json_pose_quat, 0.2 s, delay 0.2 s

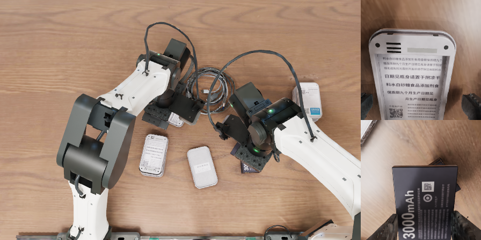R 215 -123 84, -2 -1 -100, 83 -56 -1, 47. L 354 92 23, 0 1 -100, -91 41 0, 75. Camera 26 38 890, 33 2 -95, 0 -100 -2
{"right": {"position": [0.215, -0.123, 0.084], "rotation": [0.000, -0.884, -0.467, 0.012], "gripper": 0.047}, "left": {"position": [0.354, 0.092, 0.023], "rotation": [0.003, -0.542, 0.840, 0.001], "gripper": 0.075}}

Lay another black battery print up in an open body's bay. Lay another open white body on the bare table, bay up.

{"right": {"gripper": 0.040}, "left": {"position": [0.355, 0.110, 0.085], "rotation": [-0.011, -0.652, 0.740, -0.164], "gripper": 0.076}}
